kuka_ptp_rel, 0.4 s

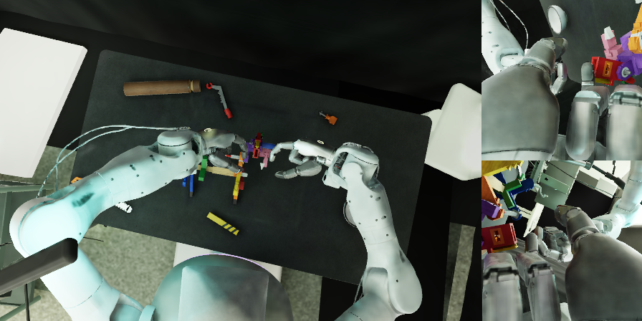R joints 58 -46 37 82 -63 47 7, 424 -82 233, -58 74 -36, -81 -44 39, 37, tips -52 -73 200, -48 -118 200, -27 -79 96, -7 -82 91, 12 -87 82. L joints 129 -34 -51 100 -17 6 -3, 419 17 237, -45 -59 -67, 86 -8 -51, 31, tips -52 74 195, -50 114 195, -26 78 96, -7 82 92, 11 86 82. Camera 381 10 1287, 4 1 -100, 16 -99 0

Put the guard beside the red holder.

R: PTP_REL {A1 3.49, A2 -1.23, A3 -5.08, A4 1.39, A5 8.41, A6 0.59, A7 -1.94}
R: GRIP(39.4)
L: PTP_REL {A1 0.22, A2 -1.27, A3 -0.75, A4 2.78, A5 -2.70, A6 -2.69, A7 1.50}
L: GRIP(34.2)
